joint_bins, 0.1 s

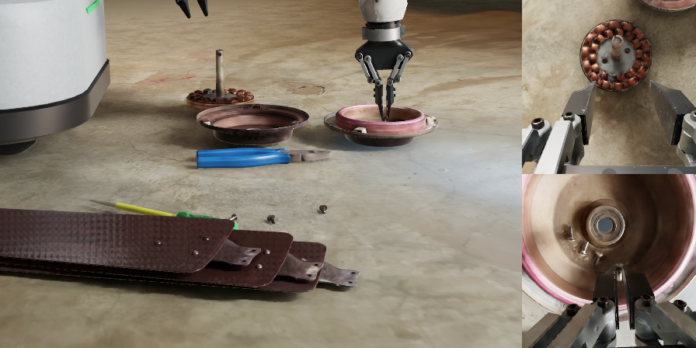R joints 5 77 -98 48 57 -29 -26, 528 -130 54, 7 4 -100, 97 -25 6, 7. L joints 10 -20 90 -128 -65 20 -32, 217 157 196, 30 -30 -90, -70 -71 0, 45. Camera 228 -1454 363, 7 95 -29, 100 -7 0

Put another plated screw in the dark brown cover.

127 129 128 125 128 129 127 0 128 128 128 128 128 128 128 116
